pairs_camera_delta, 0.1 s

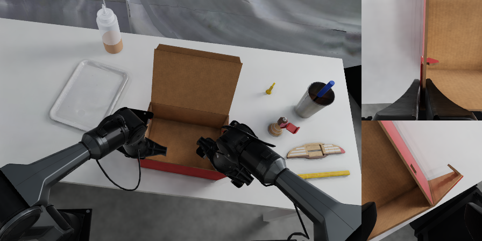R 108 126 749, -2 38 92, 76 61 -24, 93. L -120 94 784, -4 38 93, 99 17 -3, 5. Camera 851, 5 -41 -91

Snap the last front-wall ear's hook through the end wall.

R: position x=+1 y=+4 z=+6 rotation rx=-0.3 ry=+0.2 rz=+0.1 grip=+1 | L: position x=+0 y=+0 z=+0 rotation rx=-0.1 ry=+0.0 rz=+0.0 grip=-5
